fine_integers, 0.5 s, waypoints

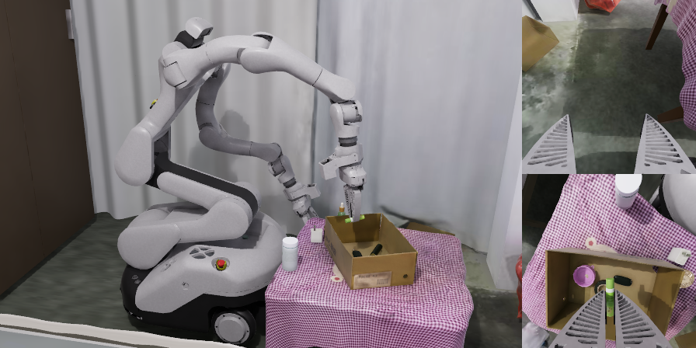R 606 -273 170, 14 -1 -99, -49 87 -8, 13. L 433 230 -143, 50 1 -86, -2 -100 -2, 119. Base. Camera 679 -1847 878, -22 91 -34, 97 23 0
60616,-27252,17028,-7763,29062,-717,1291,43320,22981,-14318,-30197,344,-8147,11869,0,0,0

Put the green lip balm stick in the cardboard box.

61819,-29608,9230,-7654,28963,-756,591,43307,22985,-14319,-30194,344,-8156,11869,-6,0,2
